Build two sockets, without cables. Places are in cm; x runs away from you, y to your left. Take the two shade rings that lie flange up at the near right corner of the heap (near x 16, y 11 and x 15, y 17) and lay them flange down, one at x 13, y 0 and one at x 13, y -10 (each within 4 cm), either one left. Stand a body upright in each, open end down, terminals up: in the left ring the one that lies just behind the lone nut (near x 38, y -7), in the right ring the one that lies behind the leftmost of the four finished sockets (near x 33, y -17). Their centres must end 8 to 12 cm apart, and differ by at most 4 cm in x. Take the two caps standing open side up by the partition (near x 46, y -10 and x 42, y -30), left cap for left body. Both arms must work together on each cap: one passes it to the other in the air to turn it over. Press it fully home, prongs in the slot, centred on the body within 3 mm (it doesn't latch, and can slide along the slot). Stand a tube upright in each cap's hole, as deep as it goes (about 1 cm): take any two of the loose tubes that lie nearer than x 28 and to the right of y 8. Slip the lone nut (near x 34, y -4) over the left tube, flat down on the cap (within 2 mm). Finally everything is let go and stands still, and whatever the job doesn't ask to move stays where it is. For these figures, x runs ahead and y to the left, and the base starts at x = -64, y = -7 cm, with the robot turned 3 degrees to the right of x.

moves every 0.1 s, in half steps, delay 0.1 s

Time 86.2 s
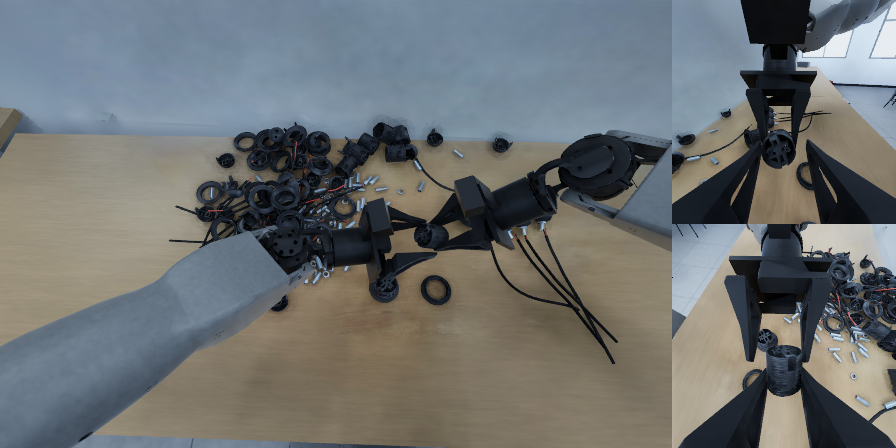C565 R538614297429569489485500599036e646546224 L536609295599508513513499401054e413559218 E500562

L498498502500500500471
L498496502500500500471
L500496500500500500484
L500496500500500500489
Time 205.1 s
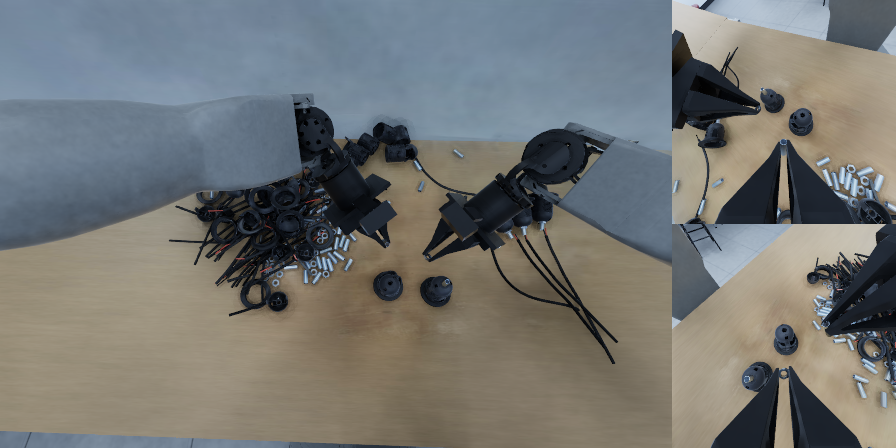C565 R537620291439571464449500586011e631557224 L520617295555568451421523443007e414534259 E500562

L499492486474470500494
L499494486474470500494
L501494484472470498494
L505498484476474498494
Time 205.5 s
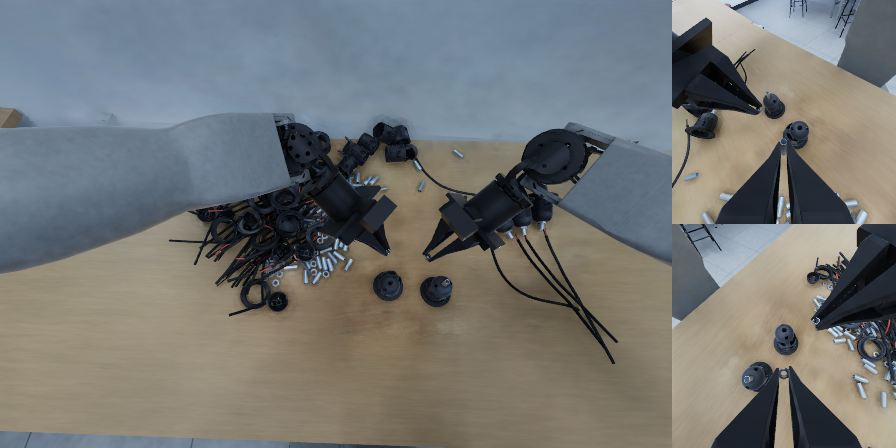C565 R537620291439571464449500586011e631557224 L520618292565559452436510424007e412536255 E500562

L504504482482478498494
L506510481490488499494
L509510483496496498494
L509508489
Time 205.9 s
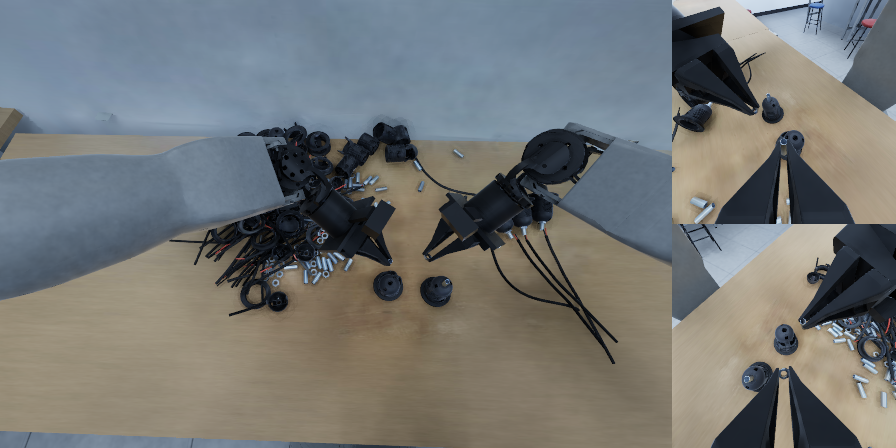C565 R537620291439571464449500586011e631557224 L521620288571554455445501416007e410538251 E500562

L508502495
L507502493e503510492
L509504493e505512492
L509508489
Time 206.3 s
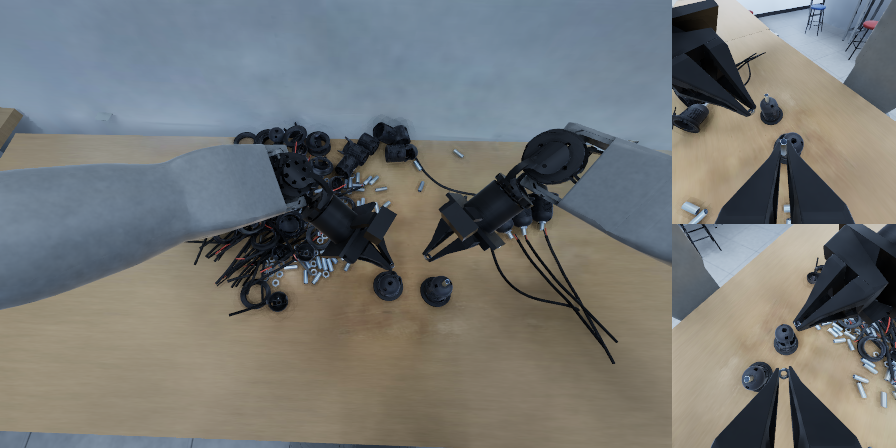C565 R537620291439571464449500586011e631557224 L522621287572553455446501416007e411539250 E500562

L505504494
L506500497
L504500498
L504500498
